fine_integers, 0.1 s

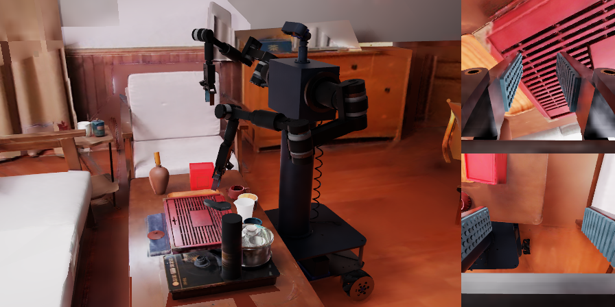R 287 -438 389, 1 4 -100, -6 -100 -4, 84. L 409 19 132, 24 -10 -97, 55 83 5, 34. Camera 945 1679 919, -32 -88 -34, -94 34 0
28725,-43810,38898,-31031,905,-162,8440,40887,1924,13237,8405,27542,-444,3411

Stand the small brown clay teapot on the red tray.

28713,-43816,38898,-31036,887,-167,8440,35214,-1284,12821,9682,27811,-641,3466
